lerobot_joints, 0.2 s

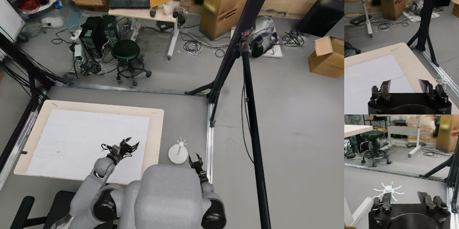R joints -96 73 26 92 7 10 -10, 348 -192 -111, 86 29 -42, 32 -95 0, 56. L joints 105 -47 -48 -138 -41 41 5, 358 225 134, 70 -32 -63, -41 -91 1, 61. Camera 49 -30 1287, 41 2 -91, 8 -100 2
{"right_j1.pos": -96.4, "right_j2.pos": 73.2, "right_j3.pos": 25.7, "right_j4.pos": 92.0, "right_j5.pos": 6.7, "right_j6.pos": 10.4, "right_j7.pos": -10.3, "right_grip.pos": 63, "left_j1.pos": 105.5, "left_j2.pos": -47.4, "left_j3.pos": -48.1, "left_j4.pos": -138.4, "left_j5.pos": -40.6, "left_j6.pos": 41.4, "left_j7.pos": 4.6, "left_grip.pos": 70}

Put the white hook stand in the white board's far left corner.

{"right_j1.pos": -91.2, "right_j2.pos": 76.4, "right_j3.pos": 21.8, "right_j4.pos": 81.6, "right_j5.pos": 3.3, "right_j6.pos": 13.7, "right_j7.pos": -8.5, "right_grip.pos": 52, "left_j1.pos": 100.6, "left_j2.pos": -41.7, "left_j3.pos": -42.3, "left_j4.pos": -137.9, "left_j5.pos": -45.5, "left_j6.pos": 41.5, "left_j7.pos": -1.3, "left_grip.pos": 60}
